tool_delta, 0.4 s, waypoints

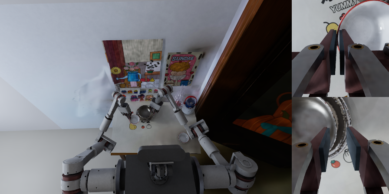R 47 1174 619, -15 98 9, 87 18 -47, 21. L -142 1172 565, 20 98 -6, 94 -21 -27, 3. Camera 1287, -1 84 55, 100 1 0

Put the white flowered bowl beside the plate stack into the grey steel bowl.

R501500492500500500506 L501503488499500500497
